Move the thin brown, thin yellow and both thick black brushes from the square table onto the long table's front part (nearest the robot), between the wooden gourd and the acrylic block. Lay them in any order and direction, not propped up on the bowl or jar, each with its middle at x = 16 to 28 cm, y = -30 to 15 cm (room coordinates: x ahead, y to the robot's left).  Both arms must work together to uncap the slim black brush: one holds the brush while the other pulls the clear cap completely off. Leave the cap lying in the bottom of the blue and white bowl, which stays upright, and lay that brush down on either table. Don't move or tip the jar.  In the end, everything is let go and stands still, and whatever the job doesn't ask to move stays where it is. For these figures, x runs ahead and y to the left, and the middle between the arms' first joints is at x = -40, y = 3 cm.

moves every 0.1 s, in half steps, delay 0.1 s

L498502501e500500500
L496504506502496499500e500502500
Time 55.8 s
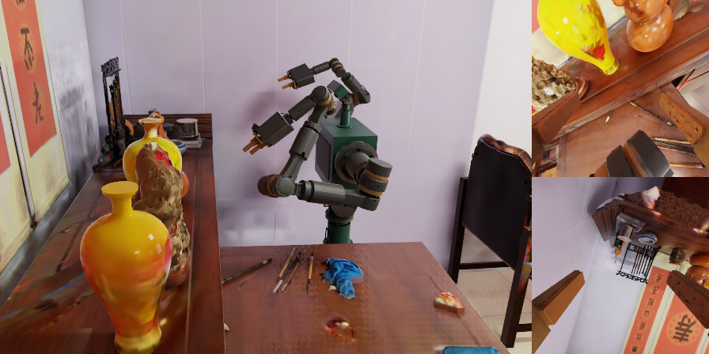C520 R523592839407535491520530407072e635617881 L484609606422562495525538589072e510629584

R502504499 L493508511504492500500e503502497
L490514514505490502500e504506492
L485520516507486502500e504510492
L482528520508482499500e505510490
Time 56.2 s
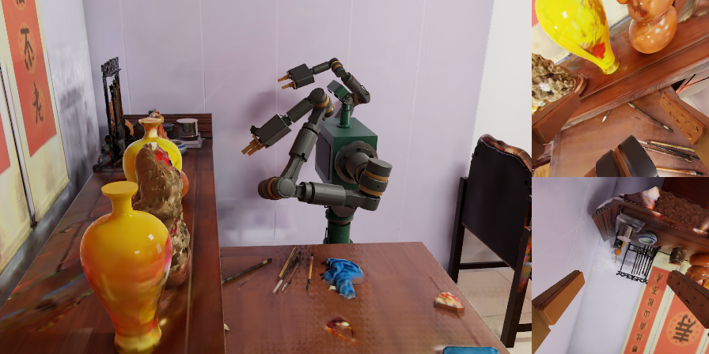C520 R523592839407535491520530407072e635617881 L482612608422562491517534592072e510631582

L481536524508482499500e506512487
L479546525511480500500e508516486
L476556526513478500500e507518485
L476564528512478498500e509518484
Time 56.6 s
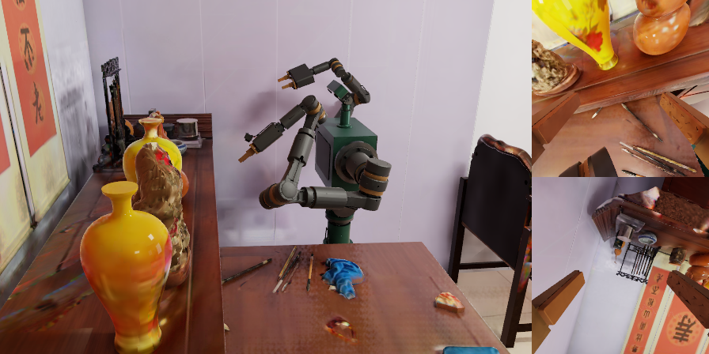C520 R523592839407535491520530407072e635617881 L477621614424563485501525597072e512634579

L479574529512478498500e509518484
L481586528512476498500e509522484
L484598525513476495500e509524484
L487608524514478493500e511524483
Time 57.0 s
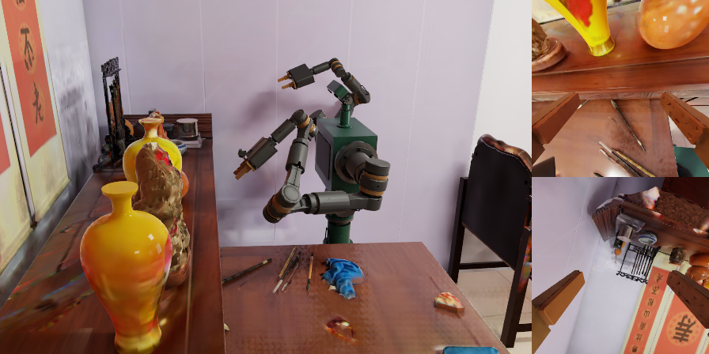C520 R523592839407535491520530407072e635617881 L473639620428566478484514598072e514639575

L494614519514476491500e511524483
L504620516514476491500e512524485
L512624515516476490500e512524485
L521626509514476486500e512524485
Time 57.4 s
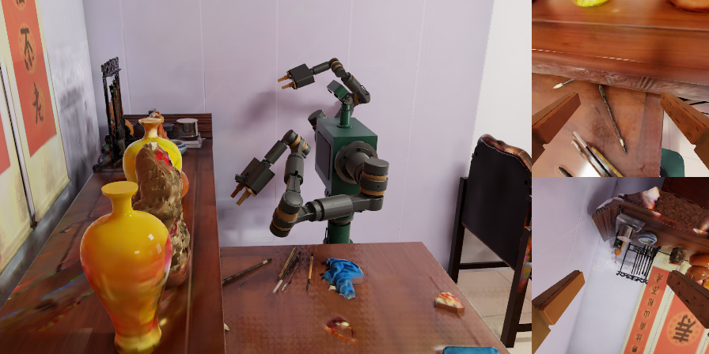C520 R523592839407535491520530407072e635617881 L473664623437574474466504594072e517644572

L527626505512476485500e510524488
L534622500512476487500e510524488
L540616498510478488500e512522487
L545606494510478486500e509520490
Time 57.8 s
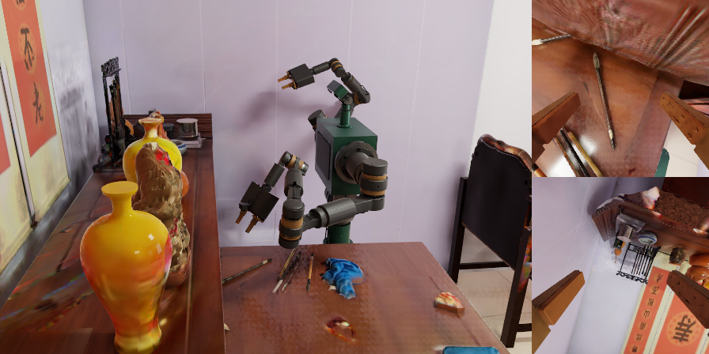C520 R523592839407535491520530407072e635617881 L480691624450582472450499586072e519648569

L547596493508478486500e508518493
L545584494506480487500e506516493
L540568494505484490500e506512493
L536554493504488492500e506510493
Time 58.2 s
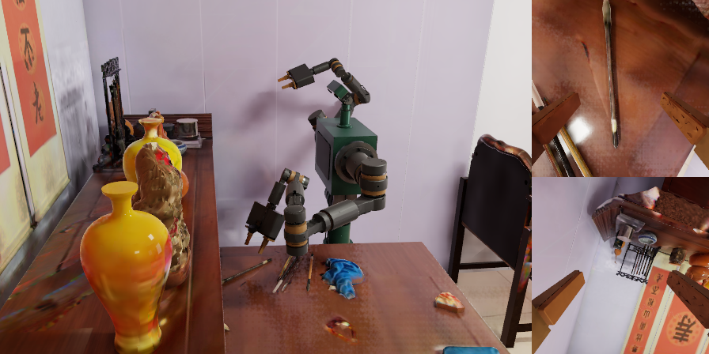C520 R523592839407535491520530407072e635617881 L490709622462588470437499577072e521652567

L526538497502492493500e505508496
L515520499502494495500e502504499
L504506500e500502500
hold
